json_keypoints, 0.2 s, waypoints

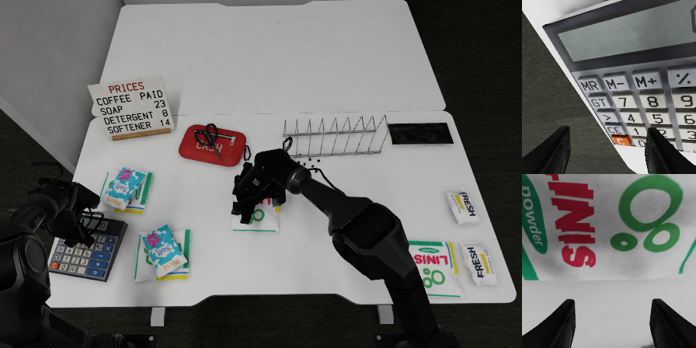R 368 72 54, 0 42 -91, -100 2 1, 51. L 271 501 77, -9 41 -91, -47 -82 -33, 52. Camera 14 -7 861, 48 2 -88, 0 -100 -2
{"right": {"points": [368.0, 21.9, 163.2, 403.7, 71.2, 53.7, 332.3, 72.5, 54.4]}, "left": {"points": [281.2, 452.1, 185.4, 253.6, 472.0, 64.8, 287.5, 530.8, 88.2]}}

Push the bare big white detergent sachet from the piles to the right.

{"right": {"points": [368.0, 21.9, 163.1, 403.9, 71.1, 53.6, 331.9, 72.5, 54.3]}, "left": {"points": [283.7, 452.2, 179.5, 255.1, 472.3, 59.3, 290.0, 530.7, 82.2]}}
